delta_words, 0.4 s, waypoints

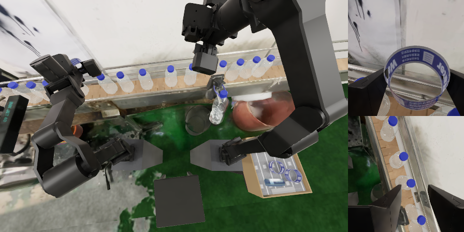R 64 306 322, -33 85 42, 17 -38 91, 32. L -422 457 370, -37 42 83, 92 2 40, 63. Camera 635, -2 95 31, 100 2 0

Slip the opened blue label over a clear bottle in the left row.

R right 0 tipaway 0 open 2 L left 72 down 13 near 37 tipnear 2 ccw 11 tipright 2 close 3
